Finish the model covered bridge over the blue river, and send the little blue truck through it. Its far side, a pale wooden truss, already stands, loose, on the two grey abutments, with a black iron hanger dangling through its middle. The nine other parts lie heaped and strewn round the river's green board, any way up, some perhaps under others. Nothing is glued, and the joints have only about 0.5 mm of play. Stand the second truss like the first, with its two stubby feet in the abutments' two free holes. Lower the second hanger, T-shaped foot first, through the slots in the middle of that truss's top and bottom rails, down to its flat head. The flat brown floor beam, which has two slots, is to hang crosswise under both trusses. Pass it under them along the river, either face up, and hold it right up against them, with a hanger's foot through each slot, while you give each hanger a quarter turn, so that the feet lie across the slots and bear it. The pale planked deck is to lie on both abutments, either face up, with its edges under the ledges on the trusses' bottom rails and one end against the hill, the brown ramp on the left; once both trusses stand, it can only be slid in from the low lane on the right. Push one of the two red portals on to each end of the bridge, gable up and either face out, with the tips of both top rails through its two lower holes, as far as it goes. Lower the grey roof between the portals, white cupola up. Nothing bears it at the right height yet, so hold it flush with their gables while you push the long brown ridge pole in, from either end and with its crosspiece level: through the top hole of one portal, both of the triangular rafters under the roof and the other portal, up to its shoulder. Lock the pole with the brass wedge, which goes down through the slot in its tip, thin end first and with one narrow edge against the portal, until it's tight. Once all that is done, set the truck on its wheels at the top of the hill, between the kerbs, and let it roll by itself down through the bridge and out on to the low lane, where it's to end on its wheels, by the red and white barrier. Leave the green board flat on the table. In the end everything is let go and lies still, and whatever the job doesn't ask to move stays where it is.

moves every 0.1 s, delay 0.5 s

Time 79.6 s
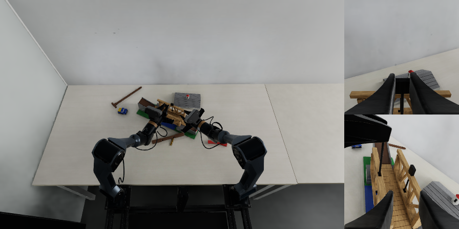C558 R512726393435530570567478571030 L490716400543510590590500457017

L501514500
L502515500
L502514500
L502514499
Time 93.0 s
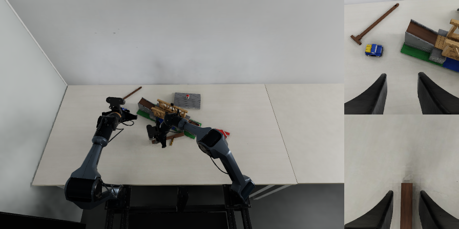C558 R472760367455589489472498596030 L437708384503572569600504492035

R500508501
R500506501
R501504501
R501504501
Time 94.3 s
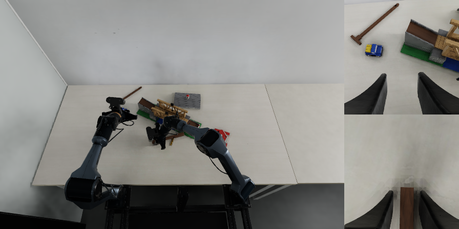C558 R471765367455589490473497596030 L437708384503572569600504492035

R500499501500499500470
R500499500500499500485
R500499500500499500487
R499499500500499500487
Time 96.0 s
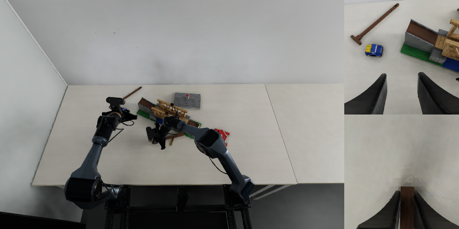C558 R471765367455589490473497596014 L437708384503572569600504492035

R532456522530511500490
R537449523536509505490
R538442521540506508490
R530437516541498513490
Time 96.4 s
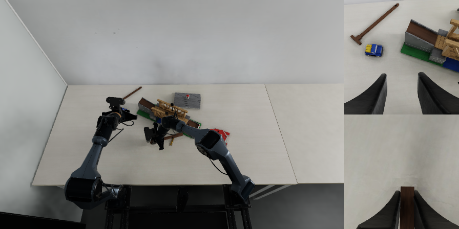C558 R470758364456589492473495596014 L437708384503572569600504492035

R522435511540492515490
R511437507538485515490 L505502502503501500506
R505440504536481514490 L510503505507502500506
R500447504535476511490 L519505507513504499500
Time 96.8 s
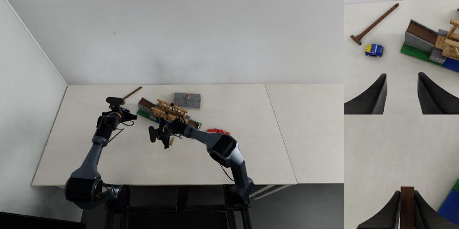C558 R480744369457587525482465592014 L437708384503572569600504492035

R497453502533473508490 L527506507517507497500
R495463502531470503490 L540504502521511494500
R495471502530470500490 L550501497524515491500
R499483500528470496490 L560498485525520487500
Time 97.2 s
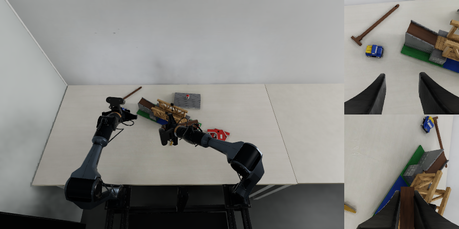C558 R487725373441562552482427566014 L438708384503571571600504492039

R501492499525470494490 L565496475524523485500
R505500496520472493490 L564495463520524483500
R509506492516474493490 L560494457516524482500
R510508491511479494490 L550494456512522483500
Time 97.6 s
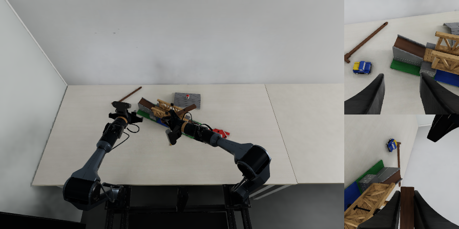C558 R487711376422537550474408529014 L447710386511557582599503484040

R510508491508483495490 L543495458508520484500
R506505493504489497490 L534496467505516487500
R503502495502494499490 L528497476504513490500
R501500497501497500490 L521500490502508494500
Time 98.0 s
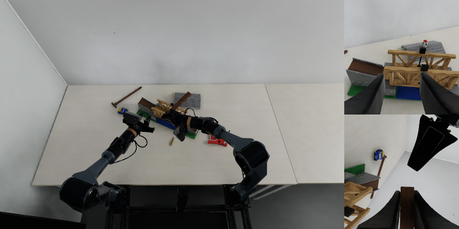C558 R488709377411531533465406494014 L467711379539532586592496460040

L516504501500504497500
L509506503
L504502503
L501500502
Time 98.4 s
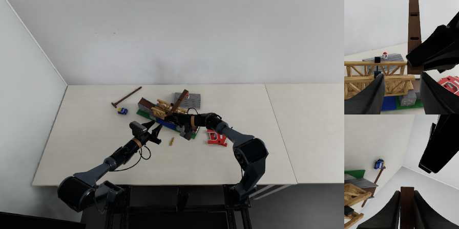C558 R490711375408534520462410480014 L482708367561515578579487441040

L501500502
hold
hold
hold
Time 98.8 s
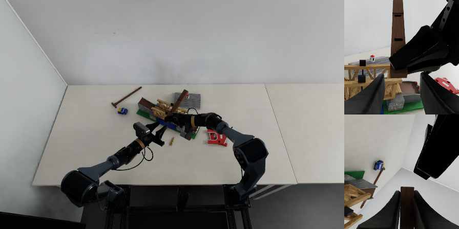C558 R490711374408534519463410479014 L486709366566512574575485436040

hold
hold
hold
L505501506
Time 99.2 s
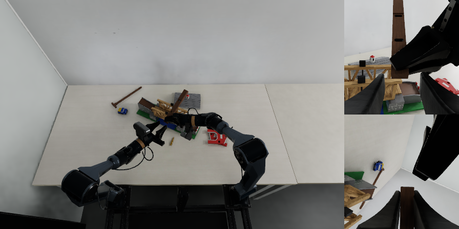C558 R490711374408533519463410479014 L487709366566512575575485436040

L509502512501499499500
L507502511
L507501510
L507500509
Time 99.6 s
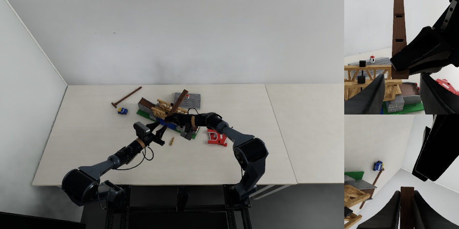C558 R490711374408533519463410479014 L487709367565512575576484436040

L508500509
L507501508
L506501507
R498501498 L504499505
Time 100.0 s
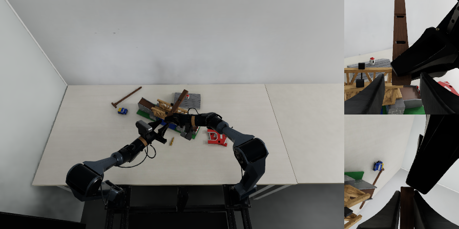C558 R490711374408533519463410479014 L489710370565511575576484437040

R498501497 L503498506
R498500497 L504498507
R497500496 L505498508
R496500495 L503497506
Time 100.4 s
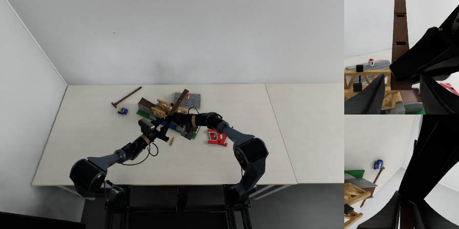C558 R491711375408533519463410479014 L491710372565511575576484437040

R495499493499497501490 L502496504
R495498492499497501490 L502495503
R494498492499497501490 L502495503
R494498491499497501490 L502495503
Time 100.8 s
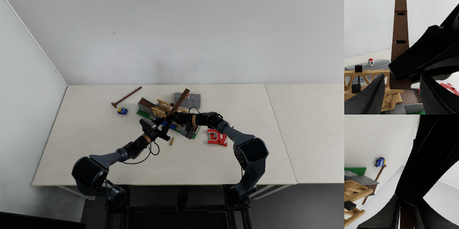C558 R492711376408534521462410479014 L493711374565512575576485437040

R494498491499497501490 L501496503
R494498491499496501490 L501496502
R494498491499496501490 L501495502
R494498491499497501490 L500496501
R495498491499497501490 L498498499
R495498491499497501490 L497498498500500500500
R495499491499497501490 L496499496
R495498491499497501490 L495500495
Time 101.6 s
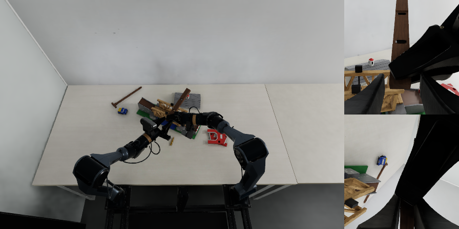C558 R492712377409534522461410479014 L493712374565512575576484437040

R495498492499497501490 L494500494
R496498493499497501490 L495500495
R498499496 L497500495
R503500503 L497499497
R503500503 L498499497
R503500503 L498499497
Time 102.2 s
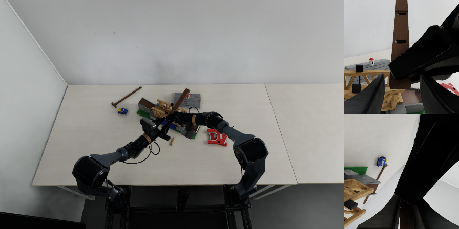C558 R492712376409534521461410479014 L493712374565512575576484437040

R503500503 L497498498
R502500503 L498499498
R503501504 L498499499
R503501505
R503501505
R503501504
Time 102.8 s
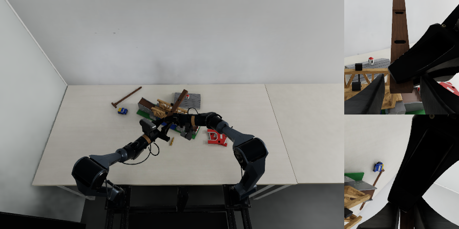C558 R490711374407533518463409479014 L492712373565512575576485437040

R502501504
R502501504 L499498501
R502501503 L499495502
R502501503 L499494502
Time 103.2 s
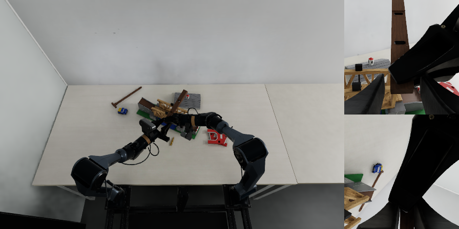C558 R490711373407533517464409479014 L492711373565512575576485436040

R502501503 L499494502
R502502503 L500494503
R501501503 L502495504
R501501503 L504495505
R501501502 L505495506
R501501502 L506495507
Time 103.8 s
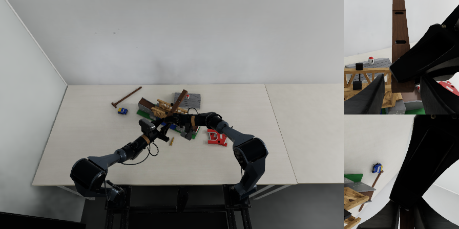C558 R490711373407533517464409479014 L492711372565512575576485437040

L506495506
L505495506
L504495505
L503494505
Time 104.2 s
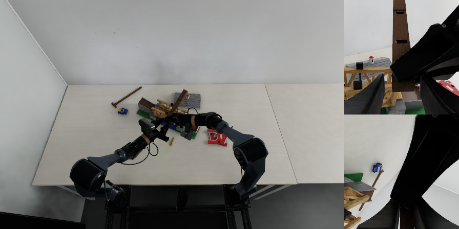C558 R490711374407533517464409479014 L491711372565513575576485437040

L503494505
L503494505
R499501498 L503495504
R498501497 L502495503
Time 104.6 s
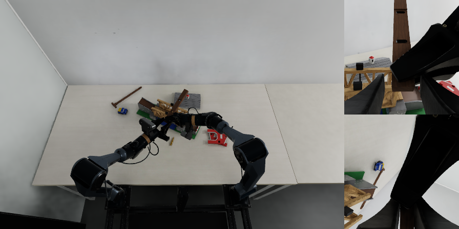C558 R491711375408534519463410479014 L492712373565513575576485437040

R498501497 L501496502
R498501497 L500500500500500500500
R498501496
R498501496
R498501497
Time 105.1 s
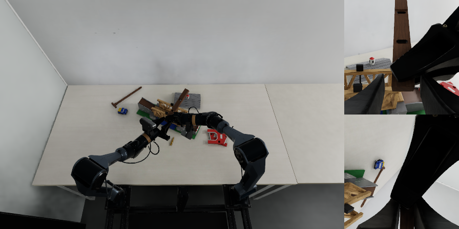C558 R491711375408534519463410479014 L492711374565513575576485437040

R498501497 L498500498
R498501497 L496500497
R499501497 L495500495
R499501497 L495500493
R499501498 L495500493
L496500494
L497500496
L497501496
R501501501 L497501496
L498501496
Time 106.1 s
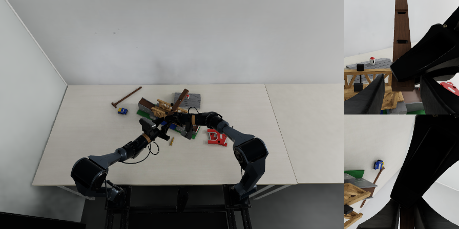C558 R491711375408533519463409479014 L492711374565513575576485437040

R502501501 L498501497
R502501503 L498501498
R502501503
R502501503
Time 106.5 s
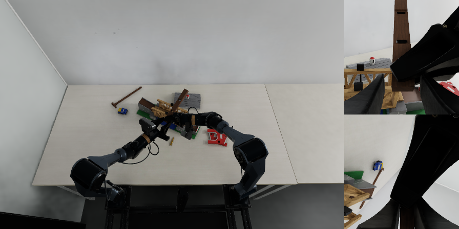C558 R490710375407533518463409479014 L492711373565513575576485437040

R502501503
R502501503
R502501503 L500497501
R502501503 L500495501
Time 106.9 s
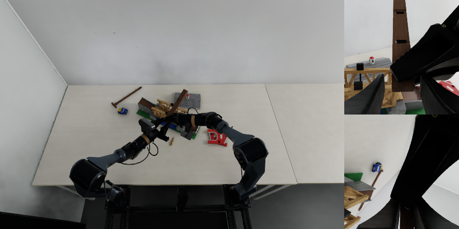C558 R490710374407533517464409479014 L491711372565513575576485437040

R502501503 L500495501
R502501503 L500495502
R502501503 L501495502
R502501502 L503495504
R502501502 L505496505
R501501502 L506496506
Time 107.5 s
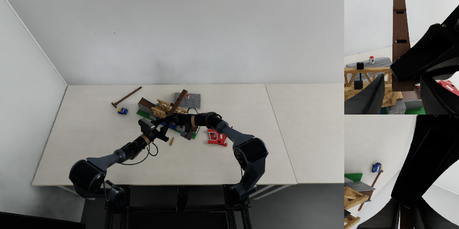C558 R490710374407533517464409478014 L491711372565514575576485437040

L507496507
L507496508
L508496508
R499500498 L507496507
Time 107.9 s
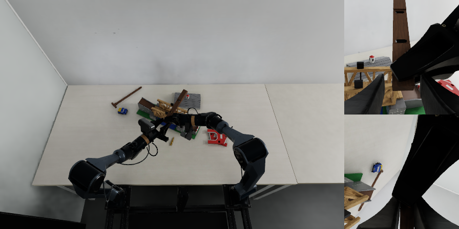C558 R490711374407533517464409479014 L491711372565514575576485437040

R498499497 L505495506
R497500496 L504495505
R497499496 L505495504
R498499497 L505495504
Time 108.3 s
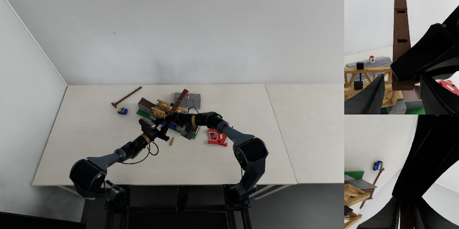C558 R491711375408533519463410479014 L492711373565514575576485437040

R498499497 L505495504
R498499497 L500500500500500500500
R497499496 L500500500
R497500496
R497500496
R497499496 L499500498
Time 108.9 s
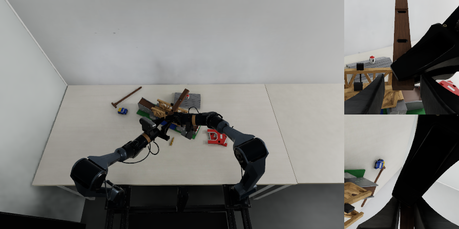C558 R491711376408534520463410479014 L492711374565514575576485437040

R498500496 L497500496
R498500496 L496501494
R498500497 L495501492
R499499498 L496501494
L497500496
L498501497
L498501497
L498501497
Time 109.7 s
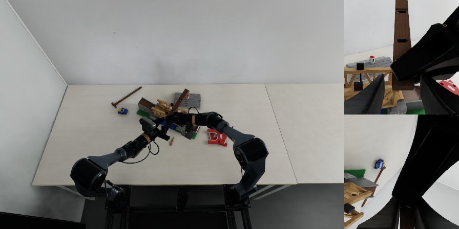C558 R491711375408534520463410480014 L492711374565515575576485437040

L498501497
L498501497
R501500502 L498501498
R501500503
R502500504
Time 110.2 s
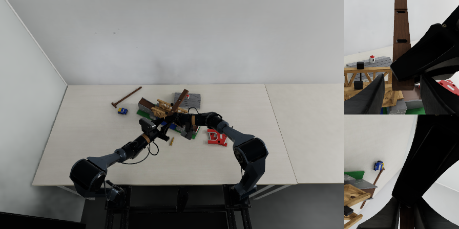C558 R491711375408533519463409479014 L492711373565514575576485437040

R502500504
R502500504
R502500504 L500498501
R501500503 L500495501
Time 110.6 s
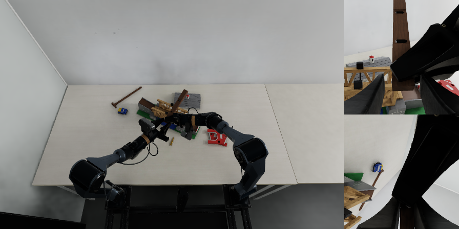C558 R490711374407533517464409479014 L491711372565514575576485437040

R501500503 L500495501
R501500503 L500496502
R502500503 L501496502
R502501503 L503496504
R502500503 L505496505
R502500503 L506496506
R501501502 L507497507
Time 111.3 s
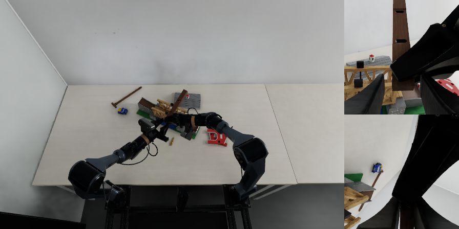C558 R490711374407533517464409479014 L491711372565515574576485437040

L508497508
L508497508
R499500498 L507497507
R498500497 L506497505
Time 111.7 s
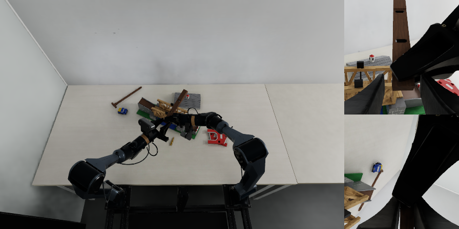C558 R490711374407533517464409479014 L491711372565515574576485437040

R498500496 L505496504
R498500496 L505496504
R498500497 L505496504
R498500497 L505496504
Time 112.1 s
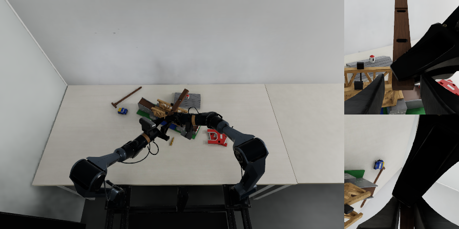C558 R491711375408534519463410479014 L492711374565515575576485437040

R498500496 L500500500500500500500
R497500495 L500500500
R497500495
R497500495
R497500495 L495498492
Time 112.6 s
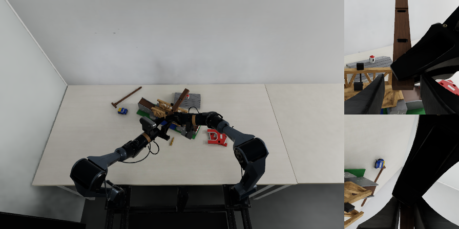C558 R491711376408534520462410479014 L492711374565515575576485437040

R497500496 L489497485501500499500
R498500496 L485496480
L483496477502501498500
R505502507500503499490 L482496477
R508502511501505499490 L481495476
R505492511498507503490 L488503481
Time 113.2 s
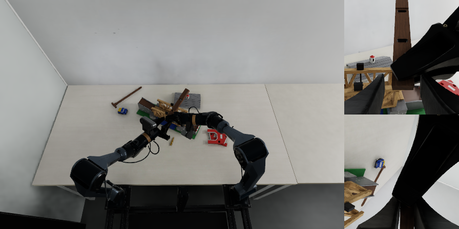C558 R491711375408533519463410479014 L492711373565515575576485437040

R501480508495508507490 L494515486497502504500
R498467506489510514490 L497520491496501505500
R497457505485512518490 L498520493496501505500
R498448505481513523490 L498519493497501505500
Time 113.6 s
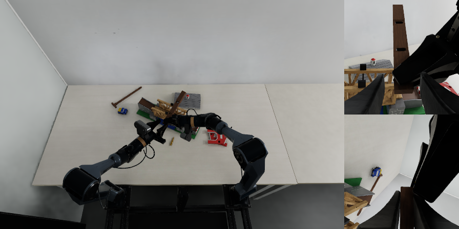C558 R489712372407534515464409479014 L487706368565509576576484437040

R499442504478514527490 L498518494497501505500
R502440503476514529490 L499515495497501504500
R504438502475513531490 L500510497498501503500
R507440502474511532490 L500507498
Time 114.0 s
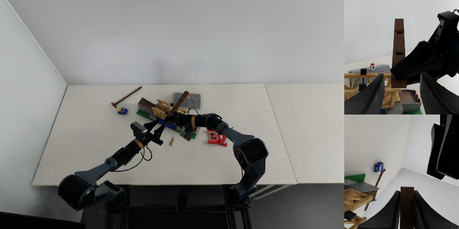C558 R490710374407530521467406489014 L485704366565506576575484436040

R509442502474510532490 L499505499
R511447502474508532490 L499503500
R512450503474507533490
R513457505473506533490
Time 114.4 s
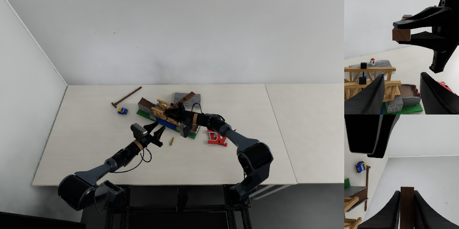C558 R491695377406513531492402517014 L484707364565509575575483437040

R514461506473505533490
R515466508473504532490
R515470509473504532490
R515477511473503532490
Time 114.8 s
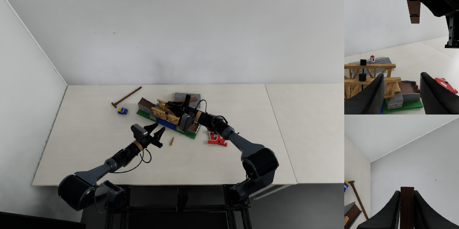C558 R493682378409497541522412541014 L484708364566511575575484436040

R515482513473503532490
R515488515473503532490
R514493517473503532490
R513501520473503531490
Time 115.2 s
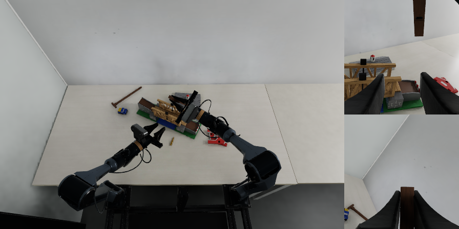C558 R498673382417482553554445564014 L484708364566511575575485436040

R512508522472503531490
R512514523472503531490
R511517523473504531490
R512520522473505531490
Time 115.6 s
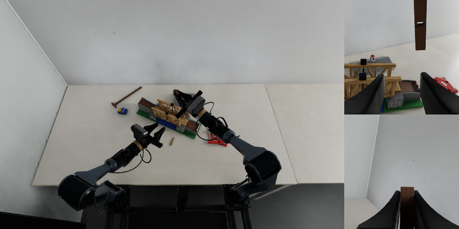C558 R502670387428476565569488572014 L484708364566511575575485436040

R512522521474506532490
R512523519476506531490
R512522517478506529490
R511518514482506526490
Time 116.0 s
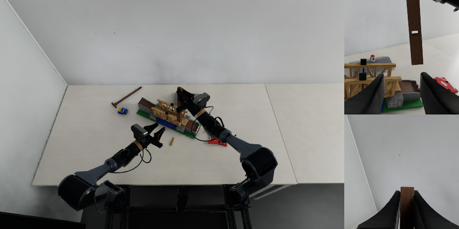C558 R506675394438478575570527566014 L484708364566511575575485436040

R509515511485506523490
R506510508489505518490
R505507505492504515490
R502500502496502509490
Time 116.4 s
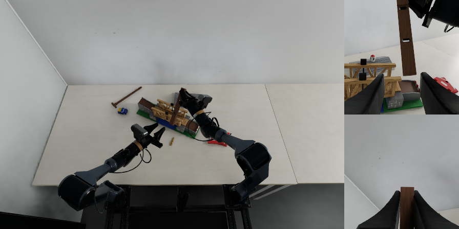C558 R511686402451487586557570543014 L484708364566511575575485436040

R500495501499501506490
R499492500501500504490
R498491499501500503490
R498491499502500503490
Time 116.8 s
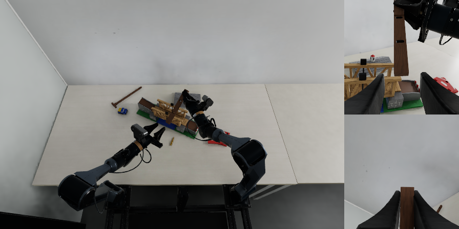C558 R514693406460494591543587525014 L484708364566511575575485436040

R498491499
R498491500
R499492500
R500491500
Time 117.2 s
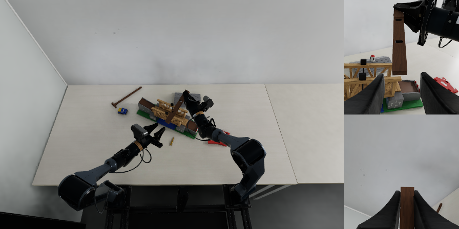C558 R515696407462496592539590520014 L484708364566511575575485436040

R500493500
R500495500
R500496500
R500497500
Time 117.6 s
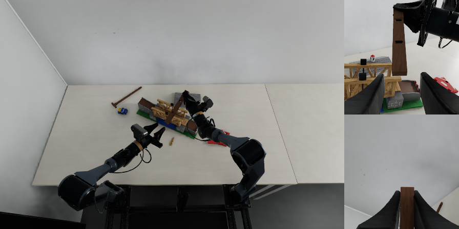C558 R515696406462496592538590519014 L484708364566511575575485436040

hold
hold
hold
L506501508
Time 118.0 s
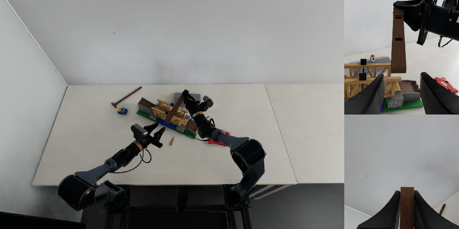C558 R514694406462494592537591521014 L484708364566511575575485436040

L512502515501500500500
L516504521
L515503521502500499500
L511501515
L510500513
L510500511
